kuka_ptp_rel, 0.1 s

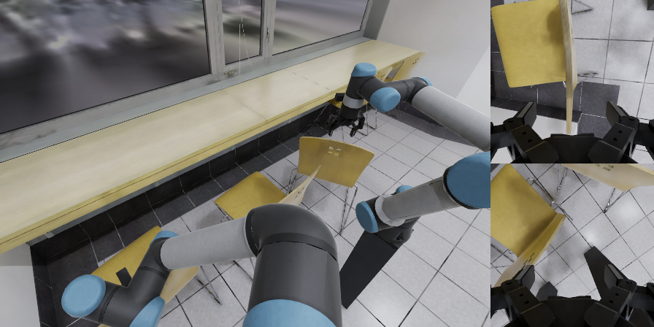R joints -201 -116 115 -92 -91 18, 348 -294 321, 5 -3 -100, -64 -77 -1, 85. L joints -141 -80 118 -140 -99 125, 351 715 135, 26 2 -97, -96 -5 -26, 85. Camera -70 564 941, 58 -46 -68, -62 -78 0

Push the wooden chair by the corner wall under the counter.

R: PTP_REL {A1 2.53, A2 2.28, A3 -0.45, A4 -3.76, A5 -0.20, A6 -0.44}
